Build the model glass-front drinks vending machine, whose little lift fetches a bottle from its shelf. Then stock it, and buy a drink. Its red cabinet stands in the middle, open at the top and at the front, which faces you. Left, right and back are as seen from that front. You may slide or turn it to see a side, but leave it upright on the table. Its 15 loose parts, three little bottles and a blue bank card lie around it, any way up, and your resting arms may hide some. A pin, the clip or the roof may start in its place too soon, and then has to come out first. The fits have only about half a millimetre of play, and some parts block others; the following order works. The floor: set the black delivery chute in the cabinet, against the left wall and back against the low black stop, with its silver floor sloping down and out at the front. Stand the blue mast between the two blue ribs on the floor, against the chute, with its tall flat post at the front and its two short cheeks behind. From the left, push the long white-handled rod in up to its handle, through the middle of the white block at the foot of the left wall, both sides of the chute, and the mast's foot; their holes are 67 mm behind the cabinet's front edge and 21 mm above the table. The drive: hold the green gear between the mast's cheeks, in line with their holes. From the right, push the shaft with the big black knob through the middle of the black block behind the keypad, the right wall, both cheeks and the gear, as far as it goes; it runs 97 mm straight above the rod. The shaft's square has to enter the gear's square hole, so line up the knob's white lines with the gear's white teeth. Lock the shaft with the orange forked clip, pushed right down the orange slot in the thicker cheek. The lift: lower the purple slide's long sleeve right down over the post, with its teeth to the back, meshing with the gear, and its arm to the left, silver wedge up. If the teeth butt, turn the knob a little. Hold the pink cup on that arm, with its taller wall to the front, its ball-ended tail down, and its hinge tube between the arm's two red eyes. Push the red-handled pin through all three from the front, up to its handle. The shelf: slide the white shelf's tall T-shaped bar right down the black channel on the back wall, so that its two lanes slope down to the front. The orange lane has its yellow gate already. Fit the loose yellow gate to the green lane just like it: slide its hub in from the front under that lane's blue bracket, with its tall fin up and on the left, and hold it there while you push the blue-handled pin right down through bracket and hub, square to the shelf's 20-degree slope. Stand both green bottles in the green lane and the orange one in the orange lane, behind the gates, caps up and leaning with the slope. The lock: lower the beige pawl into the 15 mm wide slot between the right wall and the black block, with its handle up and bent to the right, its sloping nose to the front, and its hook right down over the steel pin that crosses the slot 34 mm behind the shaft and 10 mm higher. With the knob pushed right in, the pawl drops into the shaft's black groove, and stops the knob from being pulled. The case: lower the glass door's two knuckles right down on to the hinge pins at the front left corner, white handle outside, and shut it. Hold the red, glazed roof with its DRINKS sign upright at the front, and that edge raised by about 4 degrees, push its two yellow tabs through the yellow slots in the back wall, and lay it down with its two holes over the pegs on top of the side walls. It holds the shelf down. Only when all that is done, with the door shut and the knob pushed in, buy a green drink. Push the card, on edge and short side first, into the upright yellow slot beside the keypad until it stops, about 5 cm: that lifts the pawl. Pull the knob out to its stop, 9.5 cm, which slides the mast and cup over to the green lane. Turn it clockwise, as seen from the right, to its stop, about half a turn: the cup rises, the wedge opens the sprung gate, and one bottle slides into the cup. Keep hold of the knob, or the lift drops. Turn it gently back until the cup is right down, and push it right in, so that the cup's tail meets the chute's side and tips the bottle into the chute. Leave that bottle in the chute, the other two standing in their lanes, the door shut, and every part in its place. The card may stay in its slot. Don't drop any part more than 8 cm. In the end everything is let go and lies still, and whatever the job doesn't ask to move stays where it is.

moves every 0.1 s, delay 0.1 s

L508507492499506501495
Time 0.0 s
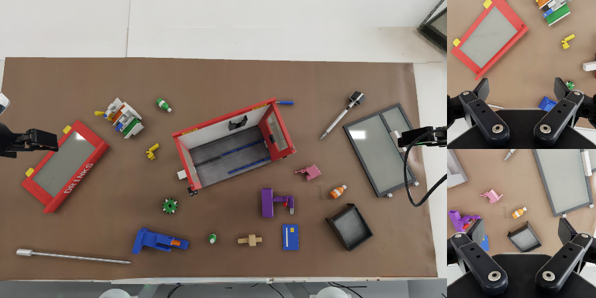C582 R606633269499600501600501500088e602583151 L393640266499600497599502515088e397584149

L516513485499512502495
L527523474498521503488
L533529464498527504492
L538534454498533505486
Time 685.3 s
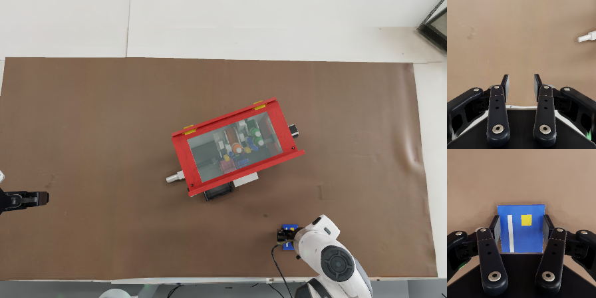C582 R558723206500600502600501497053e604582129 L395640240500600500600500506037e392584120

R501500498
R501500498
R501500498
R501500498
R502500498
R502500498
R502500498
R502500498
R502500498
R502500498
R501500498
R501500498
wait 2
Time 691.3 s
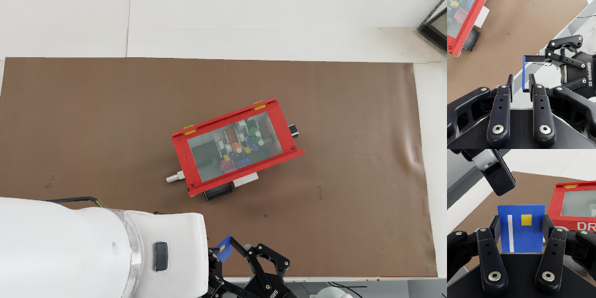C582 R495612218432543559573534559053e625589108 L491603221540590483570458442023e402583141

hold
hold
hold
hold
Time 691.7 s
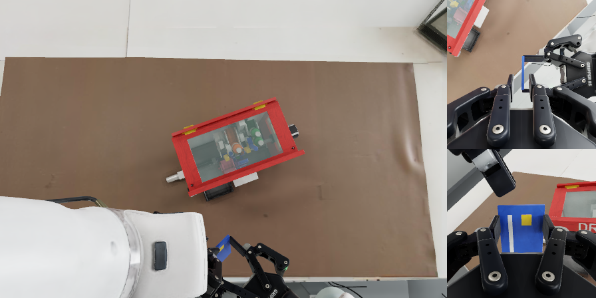C582 R495612218431542559572535560053e625589109 L491603221540590482569458442023e402583141

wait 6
L501502499
L503504498
L504505499500500499500
L505507499
L506510499
L506512500
L507513500
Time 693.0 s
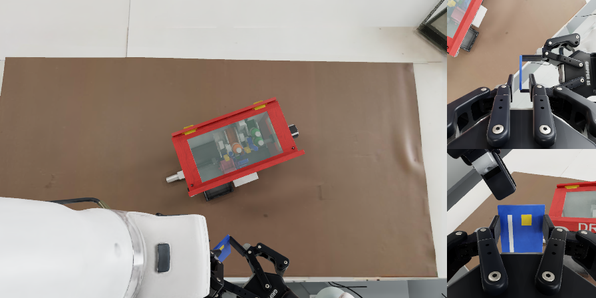C582 R495612218431542559572535560053e625589109 L491603221540590482569457442023e402583141

L508514501501499498500
L507512501
L506512500
L506513499
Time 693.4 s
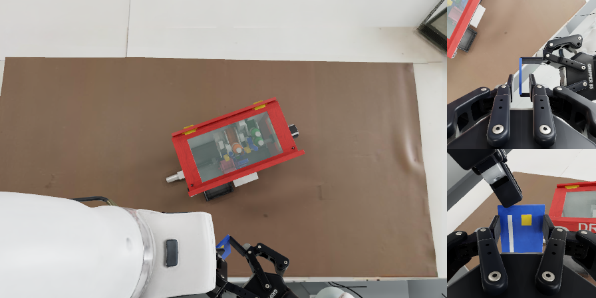C582 R495612218431542559572535560053e625589109 L493606221541589481569456442023e402583141

L505511499
L505512498
L505513497
L505512497
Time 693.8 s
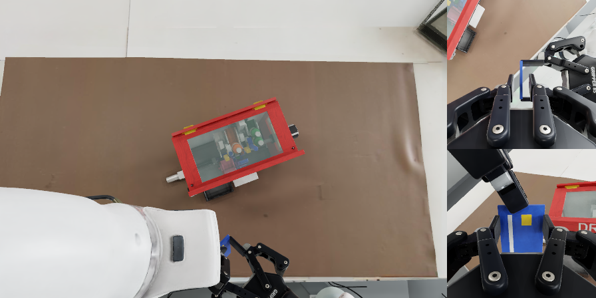C582 R495612218431542559572535560053e625589109 L494608221541589481569456442023e402583141

L504510497
L502507497
L501505497
L501504498
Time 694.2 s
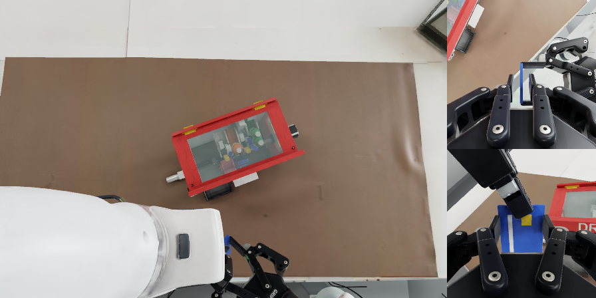C582 R495612218431542559572535560053e625589109 L495609221541589480568456442023e402583140

L501505498
L501505498
L501505498
L501505498
L501505498
L500505498
L499504498
L499502499
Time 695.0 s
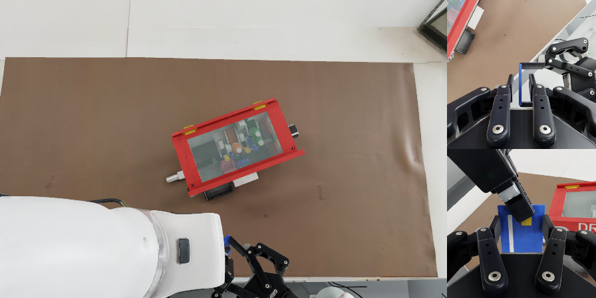C582 R495612218431542559572535560053e625589109 L495610220542589482569456442023e401583139

hold
L499500502
L499500503
L500500503
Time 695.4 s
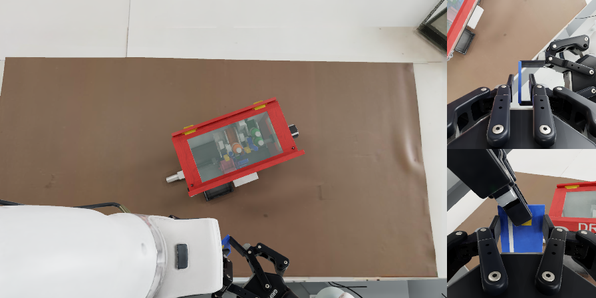C582 R495612218431542559572535560053e625589109 L495610219542589482569456442023e400583138

L500499503
L500499503
L500499503
L500499503
L500499503
L500499503
L500499503
L500499502
L500499502
L501499501
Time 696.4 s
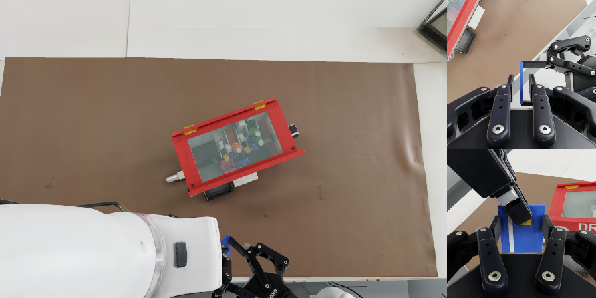C582 R495612218431542559572535560053e625589109 L495611220542589483569456442023e400583138

hold
L501499501499500500476
L501499501499500500476
L501499501499500500478
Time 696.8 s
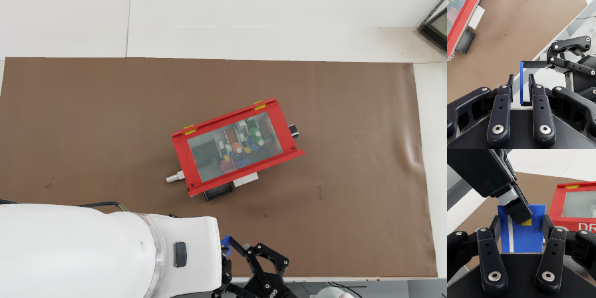C582 R494612218431542559572535560053e625589109 L495611220542589483569456442014e400583138

L501499501499500500493
hold
hold
hold
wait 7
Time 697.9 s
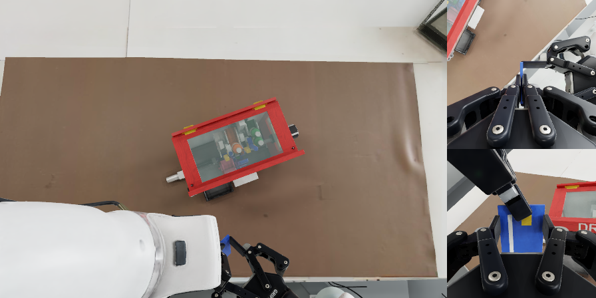C582 R495612218431542559572535560053e625589109 L495610220542589482569456442004e400583138

hold
hold
hold
hold
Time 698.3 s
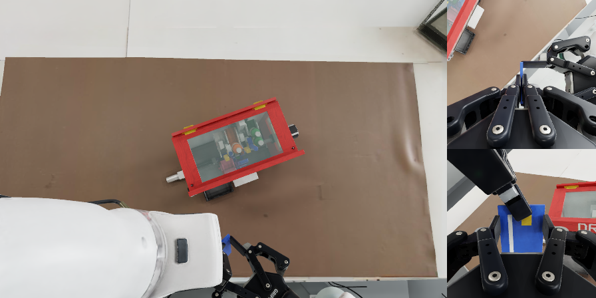C582 R495612219431542559572535559053e625589109 L495610220542589482569456442004e401583138

hold
R500499499500500500521
R500498500500500500521
R500498500500500500521
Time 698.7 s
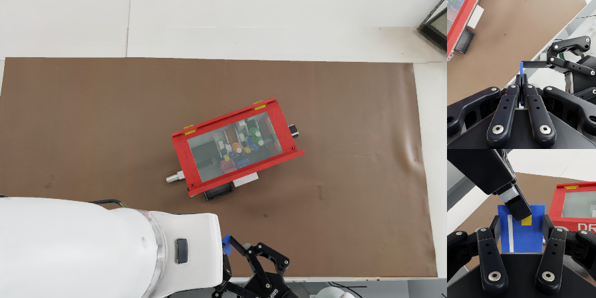C582 R495612219431542559572535559056e625589109 L495610220542589482569456442004e401583138

R501498500500500500516
R508494495
R514490491
R518489488
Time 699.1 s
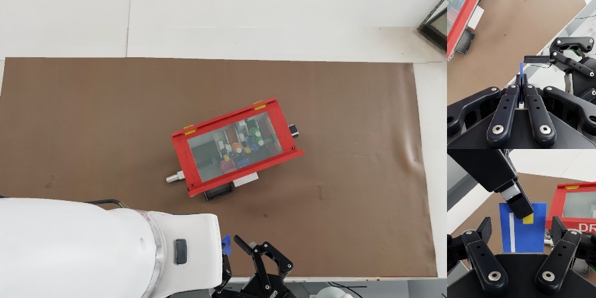C582 R495611218431542559572535560074e625589108 L495610220542589482569456442004e401583139

R516493489
R516496489
R515499490
R514501491
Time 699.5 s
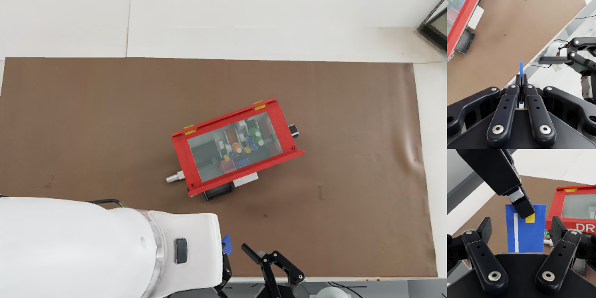C582 R498607215431541560572535560074e629592105 L495610220542589482569456442004e401583139

R513501491
R513501492
R513501492
R513501492
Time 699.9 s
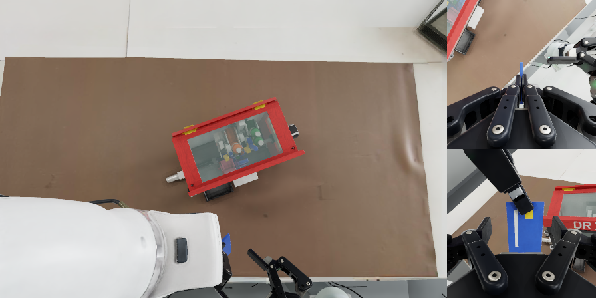C582 R500606213431541560572534560074e631594103 L495610220542589482569456442004e401583139

R511502493
R509503495
R507504496
R505504498
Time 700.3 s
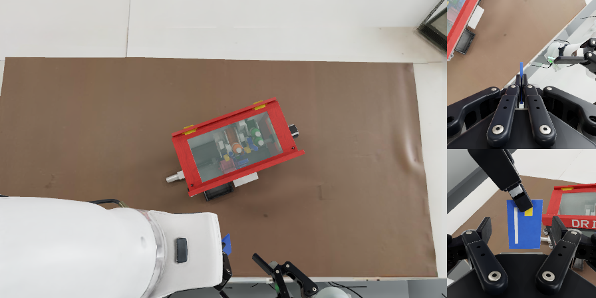C582 R502605212431541560572534560074e632595101 L495610220542589482569456442004e401583139

R505505498
R504505498
R504505498
R504504498
R504504498
R504504498
R504504498
R504504498
R504503498
R504502498
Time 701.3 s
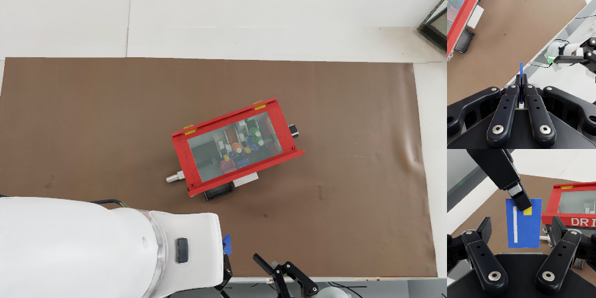C582 R502606212431542560573534559074e633595101 L495610220542589482569456442004e401583139

R503501499
hold
hold
hold
